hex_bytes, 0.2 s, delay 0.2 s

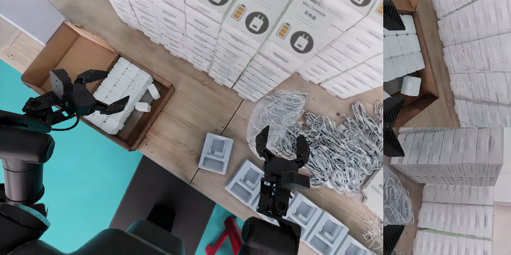R 316 565 59, 28 27 92, 96 -3 -28, 108. L -248 578 212, 56 61 55, 67 6 -74, 108. Camera 707, 0 99 10, 100 0 0

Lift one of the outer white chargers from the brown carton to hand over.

80080080080080080000084683A84B6E0744A1026C
